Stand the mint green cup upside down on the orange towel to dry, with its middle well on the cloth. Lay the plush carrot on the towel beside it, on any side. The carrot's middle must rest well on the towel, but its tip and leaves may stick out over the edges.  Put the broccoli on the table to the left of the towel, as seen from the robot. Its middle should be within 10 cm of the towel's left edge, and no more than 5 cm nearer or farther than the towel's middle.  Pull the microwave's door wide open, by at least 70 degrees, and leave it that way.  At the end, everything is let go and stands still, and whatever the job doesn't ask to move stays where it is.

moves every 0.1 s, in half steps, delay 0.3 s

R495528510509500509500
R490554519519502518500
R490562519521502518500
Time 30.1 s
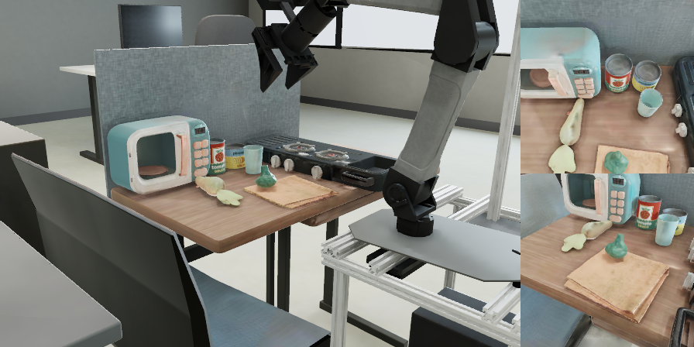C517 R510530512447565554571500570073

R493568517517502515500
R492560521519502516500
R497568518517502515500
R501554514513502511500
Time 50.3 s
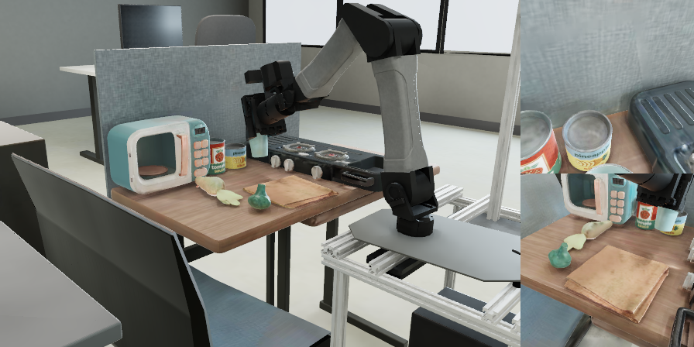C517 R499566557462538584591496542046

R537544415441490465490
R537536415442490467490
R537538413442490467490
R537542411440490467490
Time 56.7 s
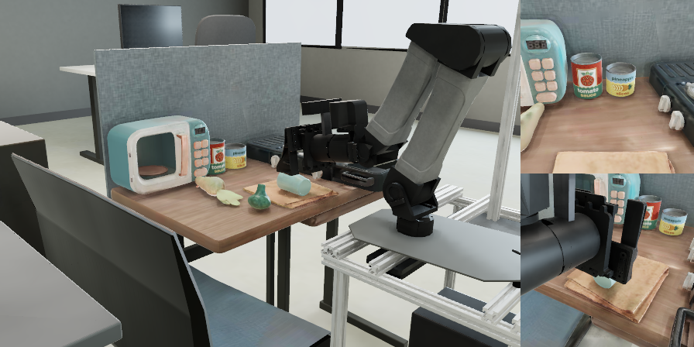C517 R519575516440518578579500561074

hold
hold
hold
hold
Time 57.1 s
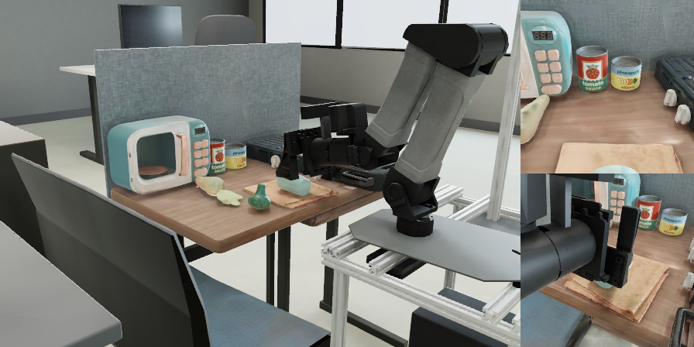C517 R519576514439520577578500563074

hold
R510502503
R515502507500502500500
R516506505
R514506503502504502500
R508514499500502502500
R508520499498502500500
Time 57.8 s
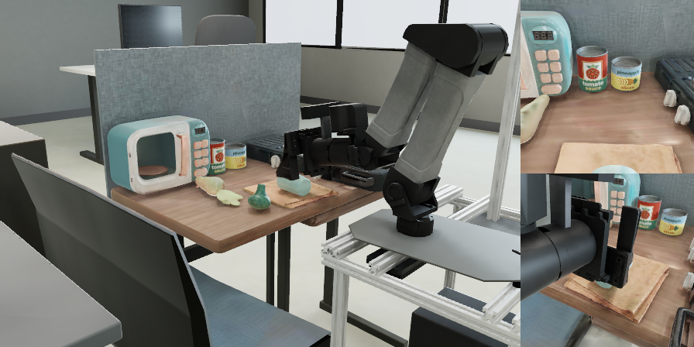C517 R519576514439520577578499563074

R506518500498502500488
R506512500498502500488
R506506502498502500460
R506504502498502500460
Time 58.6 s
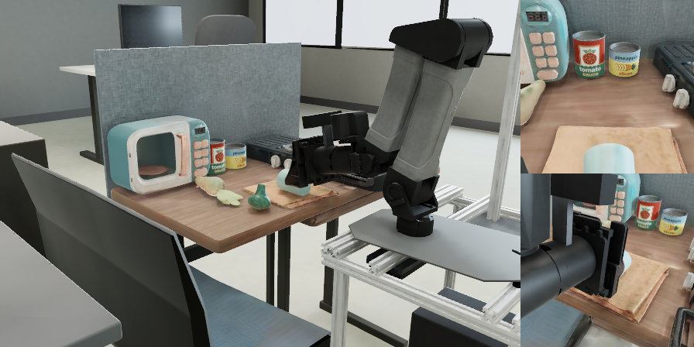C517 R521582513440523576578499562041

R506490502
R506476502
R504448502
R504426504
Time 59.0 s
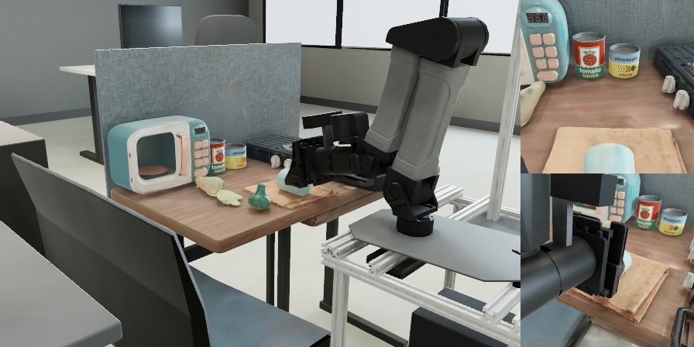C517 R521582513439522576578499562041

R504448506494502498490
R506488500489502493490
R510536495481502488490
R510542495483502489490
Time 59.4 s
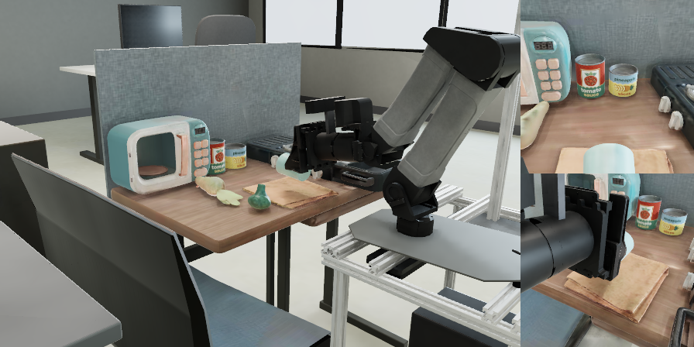C517 R520570514439515577578499562041

R508520499491502493490
R504508502494502498490
R504504502
R502496504
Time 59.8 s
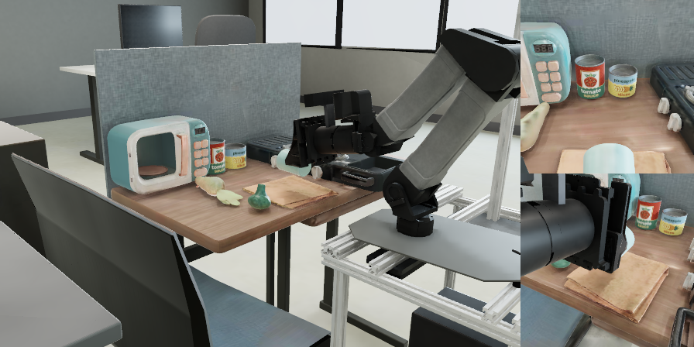C517 R521570513439521577578499562041

R498492504
R496488504
R496488504
R496492502
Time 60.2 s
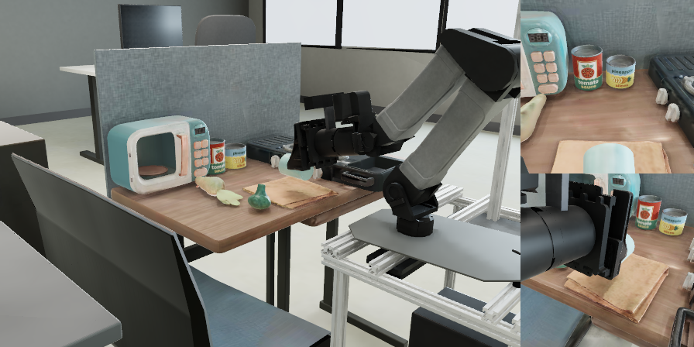C517 R522573513441524577579499561041

R498496500
hold
hold
R496498500489498489490
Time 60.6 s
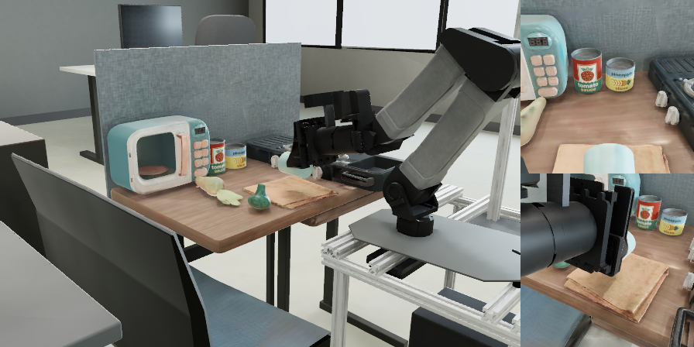C517 R521572514441523577579500561041

R492498499478498480490
R490498497466496471490
R495510492461498465490
R502536480451496458490
R506556470446496452490
R513560467444496449490
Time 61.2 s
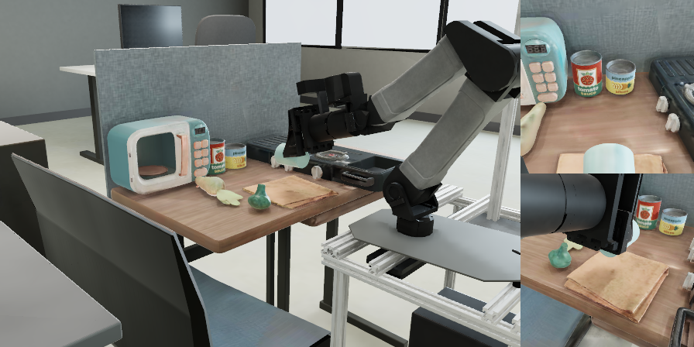C517 R519565517442531575579500561041

R513550467446496452490
R513542469448496452490
R515538469450498454490
R515534467450496454490
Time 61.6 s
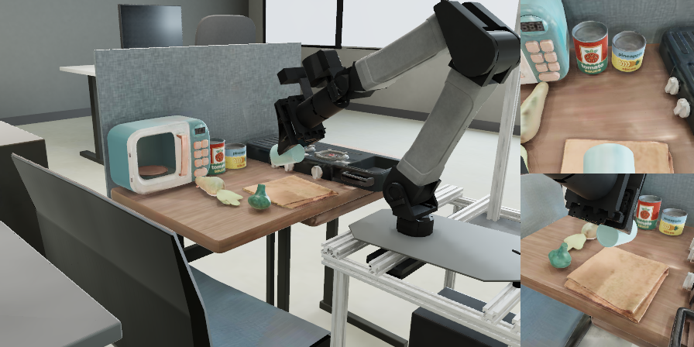C517 R516566517448556564578500563041

R517532465451496454490
R517530463451496454490
R515526463451496454490
R517524463451496454490
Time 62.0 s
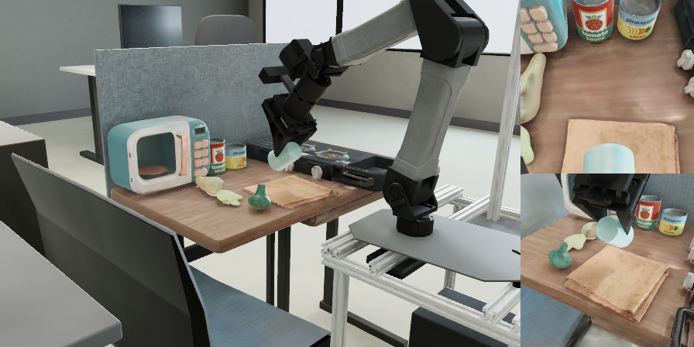C517 R515567517459577549577500564041

R517522465451496454490
R519520463451496454490
R519518461450496454490
R519518461450496454490
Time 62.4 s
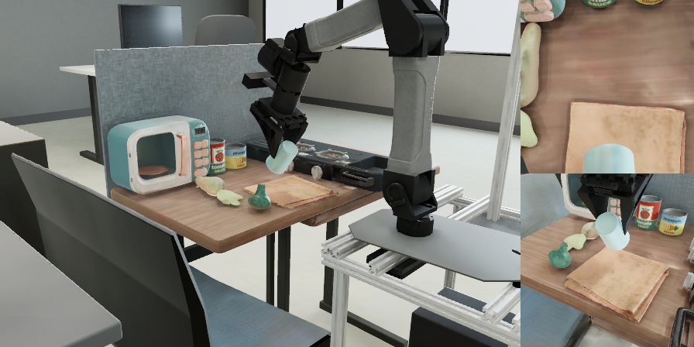C517 R513568516473591530576500565041

R519516461450496454490
R521520460450496454490
R521522460450494454490
R523526460459496463490
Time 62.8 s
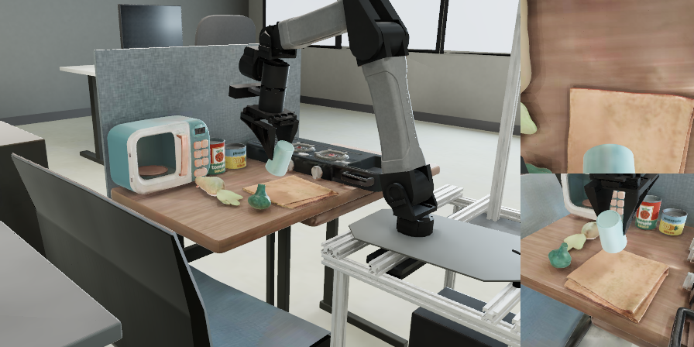C517 R512570516491599510575500566041

R523526464468496469490
R521518468480496478490
R514514475485496485490
R507516485491496489490
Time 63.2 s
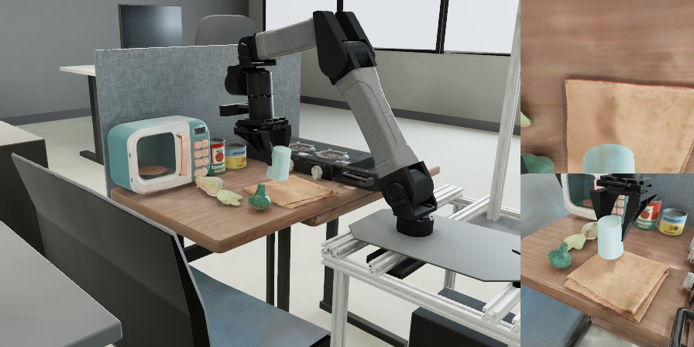C517 R512574515508599491575500566041

R503518488493496491490
R501522490493496491490
R501526492491496489490
R501522492493496491490
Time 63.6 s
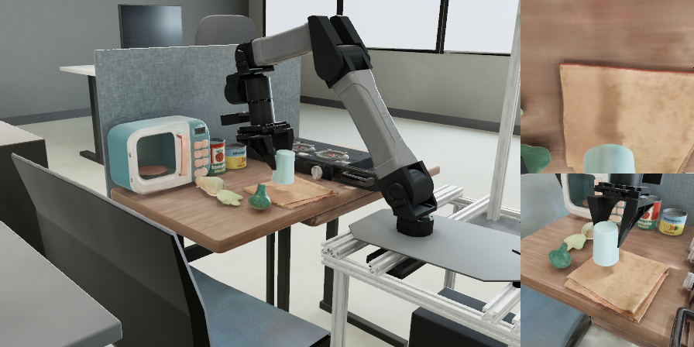C517 R514575513513598485575501566041

R501520492493496491490
R503514490494496494490
R503514490496496494490
R503514490496496494526
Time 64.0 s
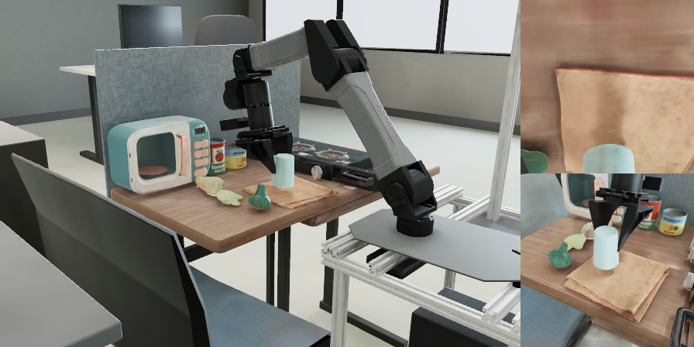C517 R514577513515597483575500566041

R503514490496496494526
R503514490494496494525
R503514490494496494507
R503514490496496494500
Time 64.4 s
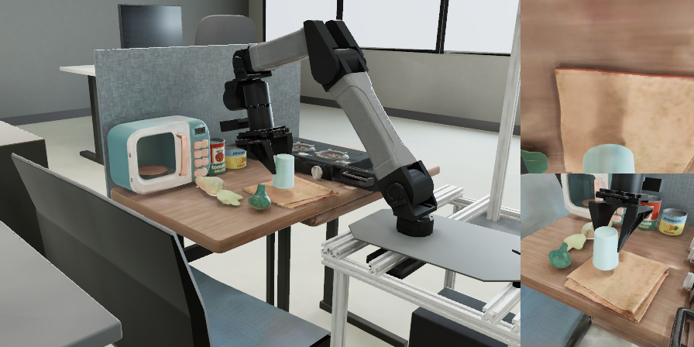C517 R514577513515597482575501566050

R503510492496498496500
R504506494
R504502498
R504502498
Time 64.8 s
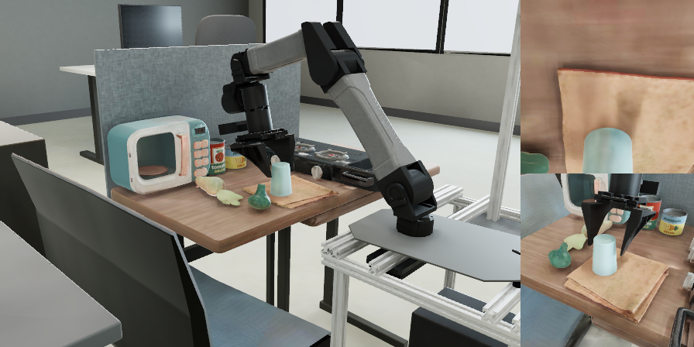C517 R514578512517597481574500567066

hold
hold
hold
hold
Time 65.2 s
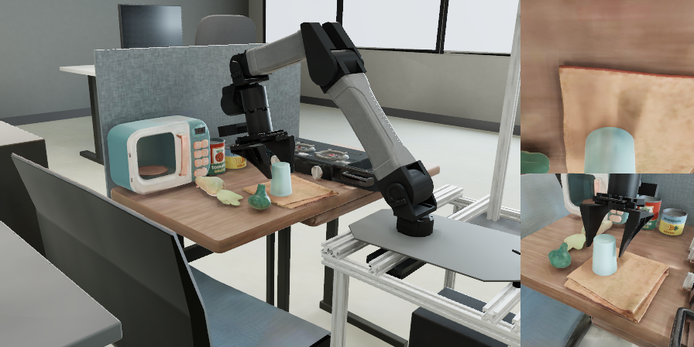C517 R514579511517597480574500567066

R491474513513500511500
R480446522526502522500
R464424529538504531500
R451404532549506540500
R436402525555506544500
R427412514553506544500
R418434501551508544500
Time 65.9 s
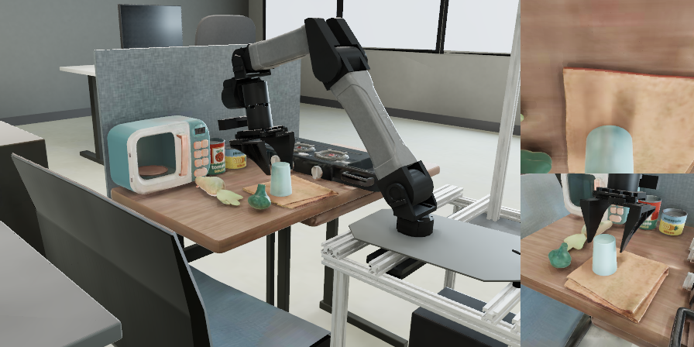C517 R513575513512598487574500567066

R410450495549510544500
R408468491549512544500
R404476492550512548500
R404486496552512550505
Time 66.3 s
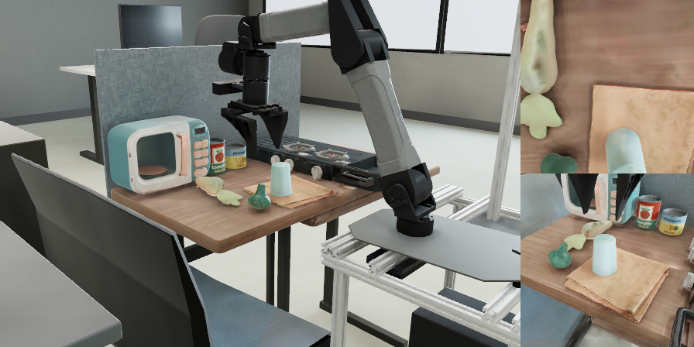C517 R504564512494599510575498566066

R406488503552514552505
R405492510554514554506
R408492517554516556500
R424480522542514550500
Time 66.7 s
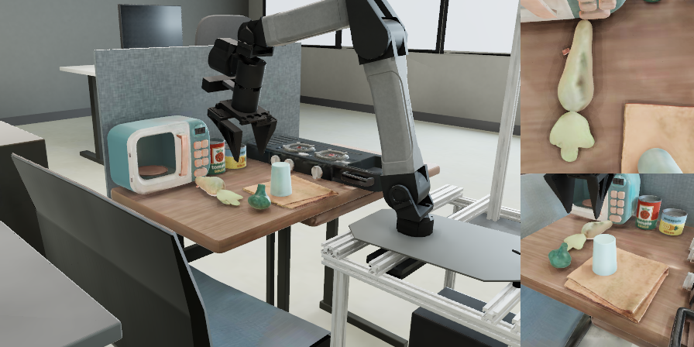C517 R495567506481594528576496565069

R438476527537512543500
R447474530533510541500
R460480525531510535500
R465482515526506530500
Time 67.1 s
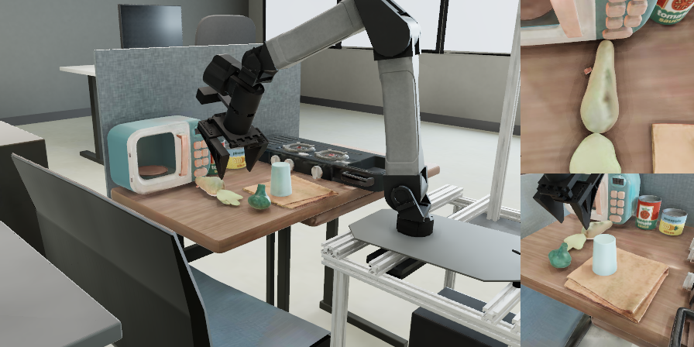C517 R487575503469584545579496562072

R465470513522506528500
R469466516518504526500
R475466514516504521500
R481470511515504519500
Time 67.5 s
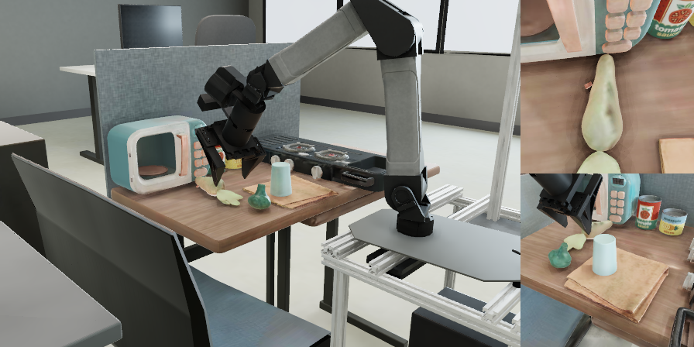C517 R485579504464576554581496559072

R486476505513502517500
R488478503513502515500
R488474505511502515500
R483466507511502517500
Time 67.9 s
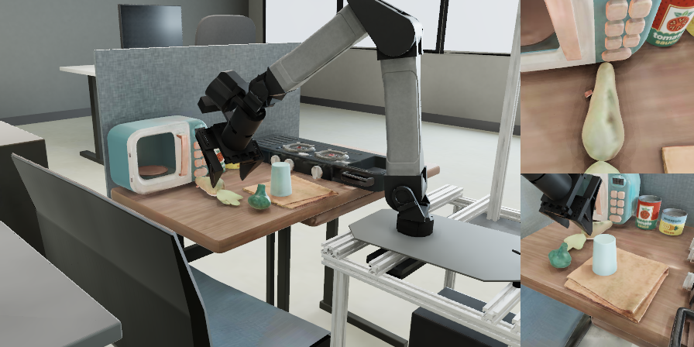C517 R484581506463572558582496558072

R481462507509502517500
R482462505509500515500
R484462505507500515500
R484464503507500515500
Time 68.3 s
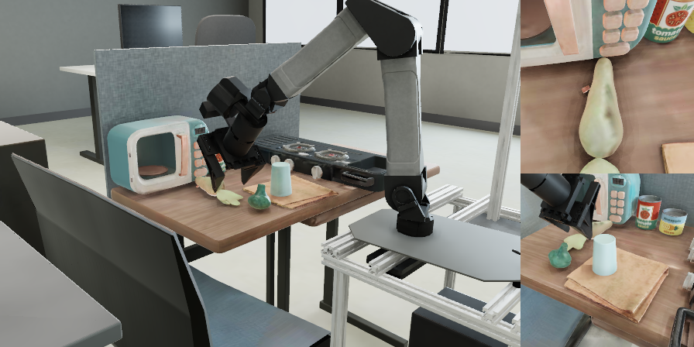C517 R485583505463571560582495557072

R486464503505500512500
R488468503505500512500
R490478501503500508500
R494490502
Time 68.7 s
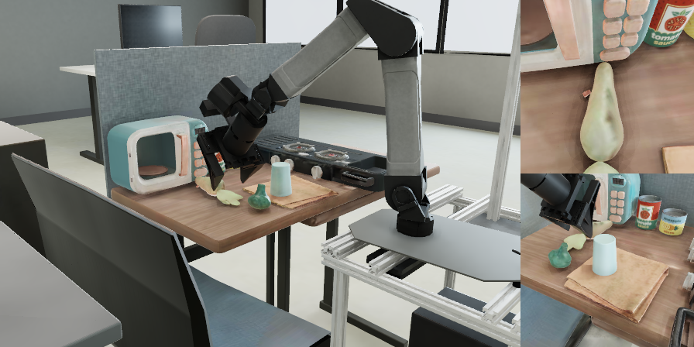C517 R484581506461569561582496557072

hold
hold
hold
hold
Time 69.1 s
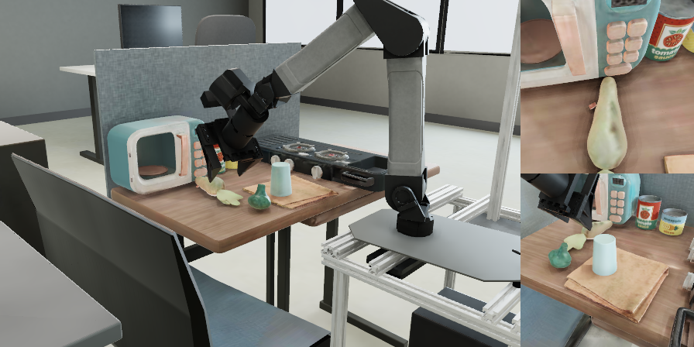C517 R482578506458566562582499557072

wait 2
R484502519500502500500
R467502539500502502500
R455510557502504502500
R451516566
R465524555
R475528542
R484526527498498500500
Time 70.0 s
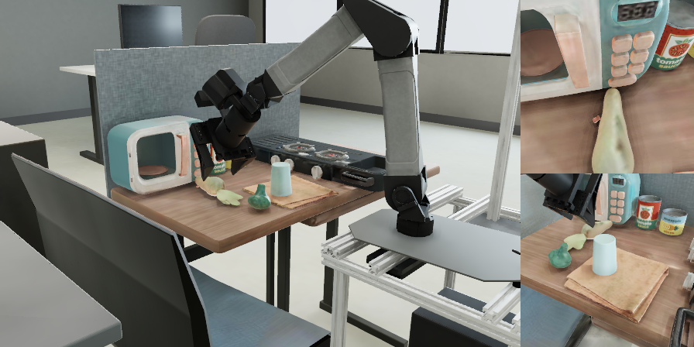C517 R478578510458565563583499556072

R486524519
R489518515498498500488
R491514513500498500488
R491510511500498500460
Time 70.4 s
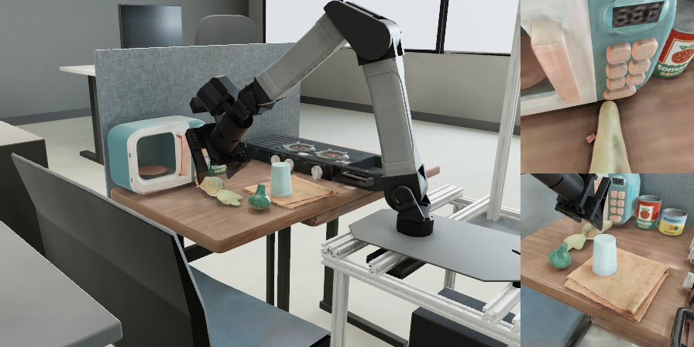C517 R475583515460566564584499554072

R493508511500498500460
R493508511498498498460
R495508512498498498471
R495508510498498498471
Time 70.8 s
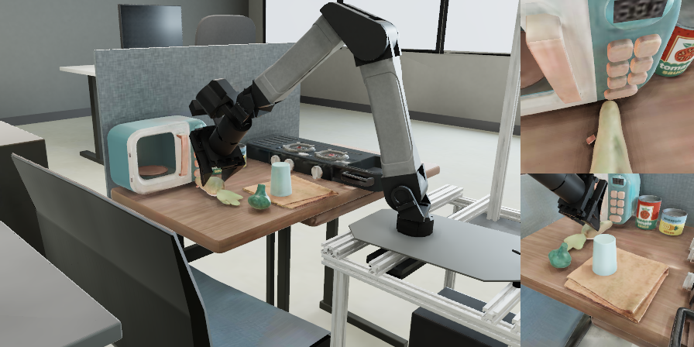C517 R475584515460566564584499554039

R495508510498496498472
R497508508
R498506506
R502492498
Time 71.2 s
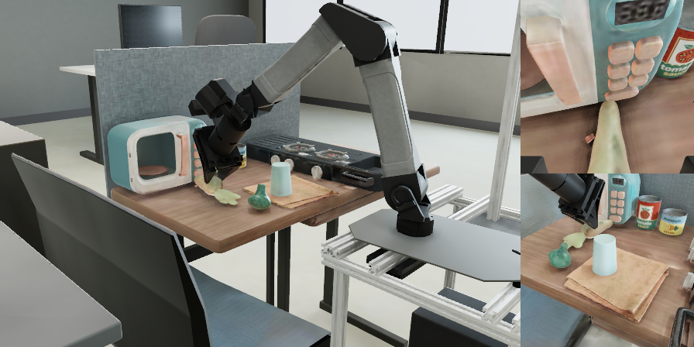C517 R474584516460566564584499554029

R506478494
R513446487
R520416479
R520420481
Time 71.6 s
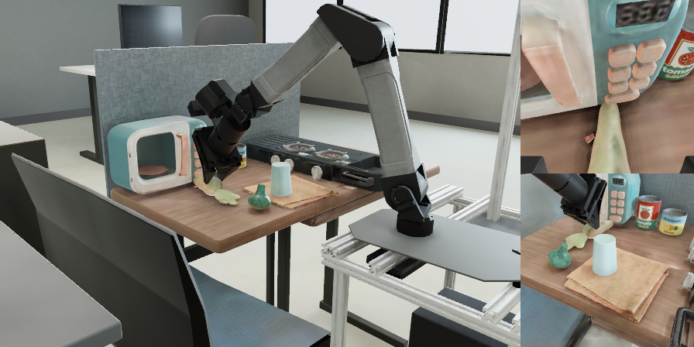C517 R474584517459566563583499555029

R511434485
R509464489
R511490487
R511494487
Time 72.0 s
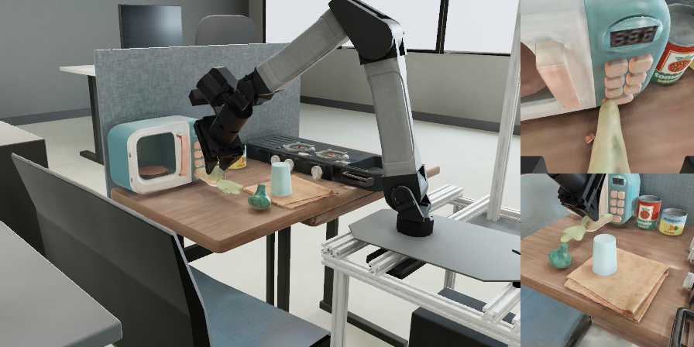C517 R475577516459566563583499555029

R509492489
R507488493
R504488494
R502488496
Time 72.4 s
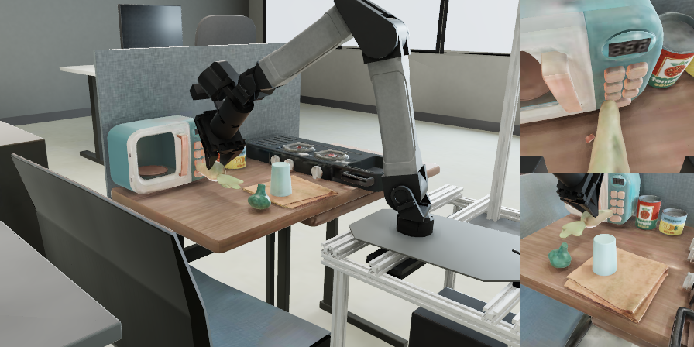C517 R476575516460567563583499555029

R500494496
hold
R500506498
R502508498
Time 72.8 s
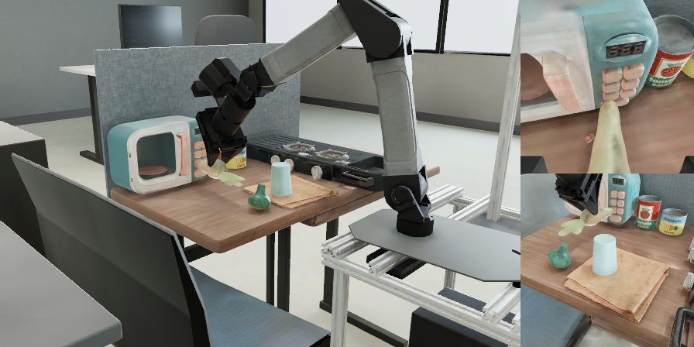C517 R477573515459566563583499555029

R502506500
R504506500
R502506500
R502506500
R500504500
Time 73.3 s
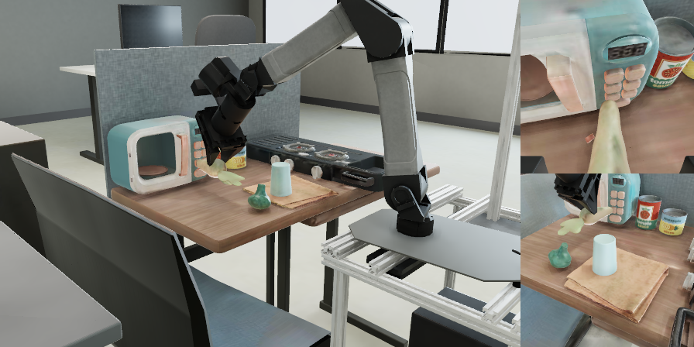C517 R477573515459566563583499555029

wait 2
R521492518
R541478535
R554468546500496500490
R580442553502492502490
R591424545502484502490
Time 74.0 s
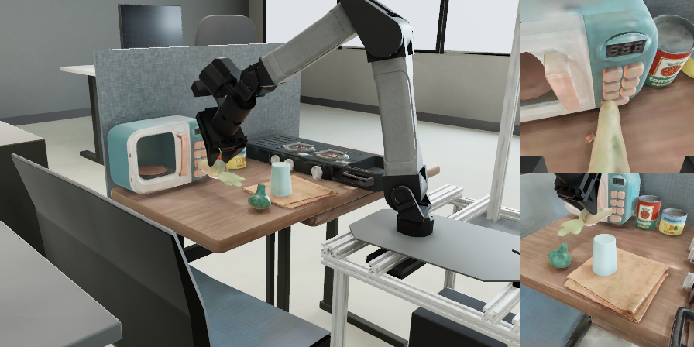C517 R477574515460567563583499555029

R599416518500478500490
R598414498500474500490
R594438481500472498490
R590462477500472498490
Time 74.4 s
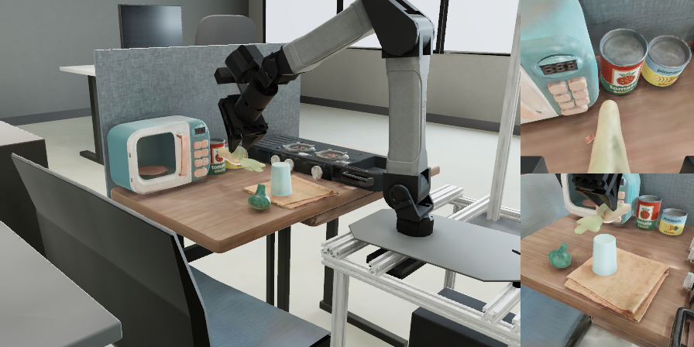C517 R490566524460566564584499554029

R578486478498476496490
R576510484500476496490
R573524490504476500490
R563526493506478500490
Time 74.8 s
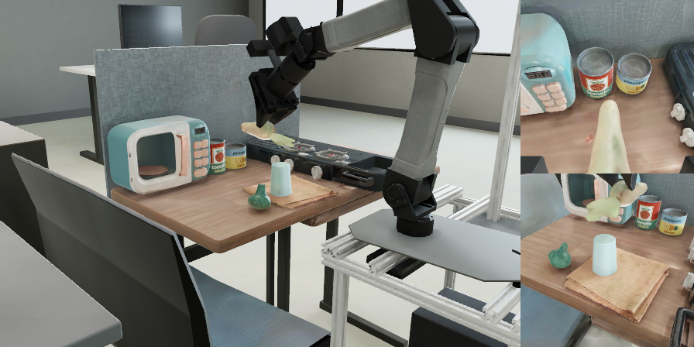C517 R506553524453562563580500560029

R550532500510478503490
R536532507514476505490
R531534509515478507490
R524544506510480505490
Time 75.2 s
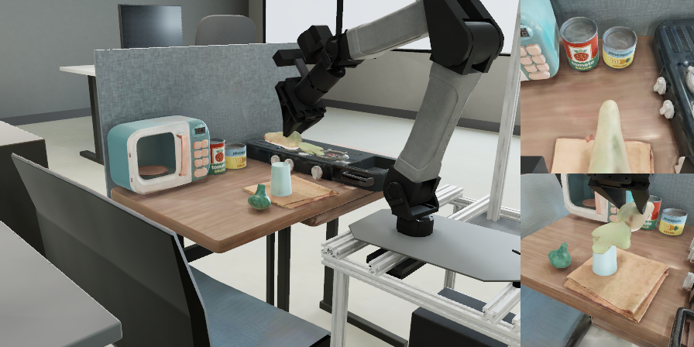C517 R520559522452565559577499564029

R508542503508480505490
R498536504508482505490
R496534506506484504490
R497528508506488502490
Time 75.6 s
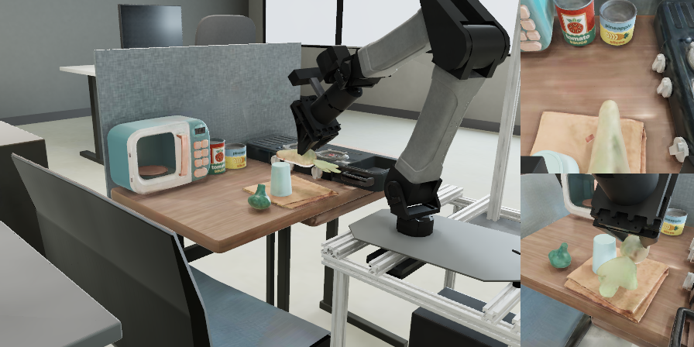C517 R527569520448566555573500569029

R497524510504490502490
R497518510506492502490
R497514510506494504490
R497510510506496504490
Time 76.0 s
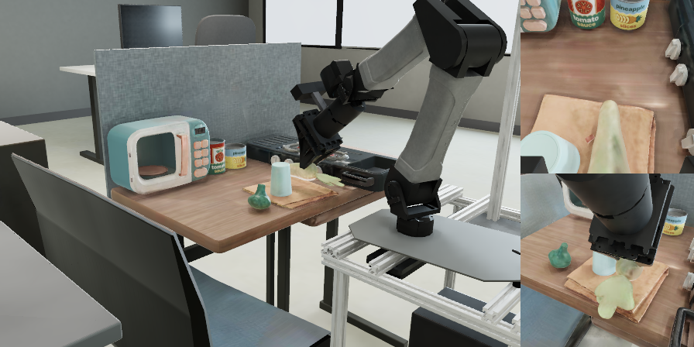C517 R528576518446567551569500572029

R497510510504496502490
R497510512
R497506510
R497506508
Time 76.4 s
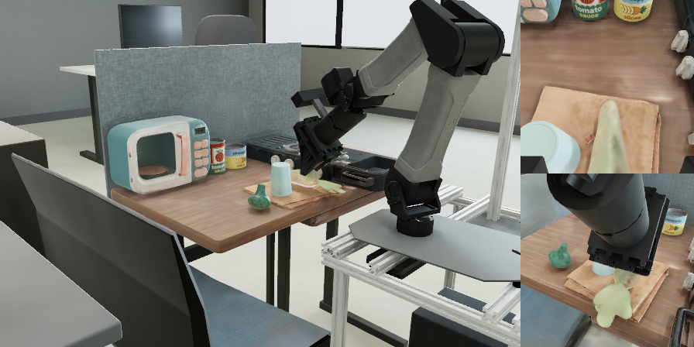C517 R528580518445567550568501573029

R497504510502496502490
R497502510
R497502510
R497500510504496502530
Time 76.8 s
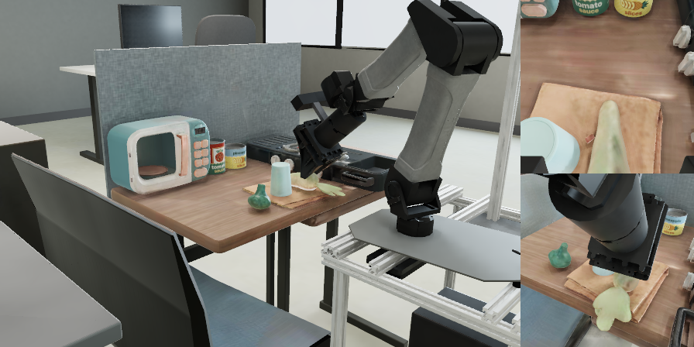C517 R529581517445567550568501573029

R497500510504496502530
R497500510502496502528
R499502508502498502508
R499500508
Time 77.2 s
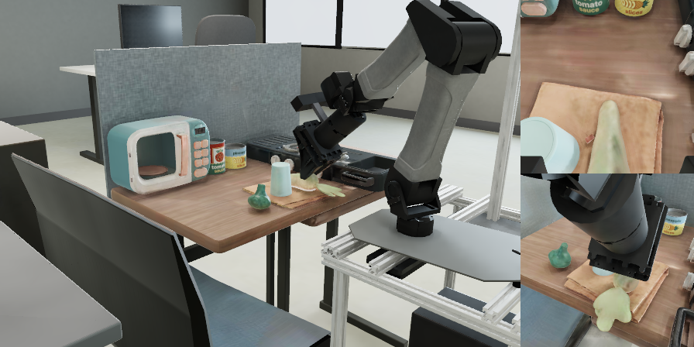C517 R528582518445567550568501574040

R499498508
R498498506
hold
hold
